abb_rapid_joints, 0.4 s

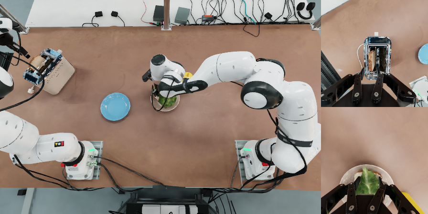R joints 38 47 21 -89 -20 131 17, 394 48 37, -2 0 -100, 76 -65 -1, 64. L joints 9 11 22 -106 -3 114 59, 525 819 281, -1 0 -100, -47 -88 1, 45. Camera -59 32 1042, 32 1 -95, -1 -100 -2
T_ROB_R: MoveAbsJ [38.1,46.8,20.9,-88.7,-19.9,130.7,16.7], vmax, fine, tool0;
T_ROB_R: g_MoveTo 64.3;
T_ROB_L: MoveAbsJ [9.2,10.8,22.0,-105.6,-3.5,114.0,59.4], vmax, fine, tool0;
T_ROB_L: g_MoveTo 45.5;

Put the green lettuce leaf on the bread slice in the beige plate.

T_ROB_R: MoveAbsJ [38.1,46.8,21.0,-88.5,-21.1,130.7,18.0], vmax, fine, tool0;
T_ROB_R: g_MoveTo 24.4;
T_ROB_L: MoveAbsJ [9.5,11.9,21.8,-104.4,-4.3,114.0,60.0], vmax, fine, tool0;
T_ROB_L: g_MoveTo 46.1;
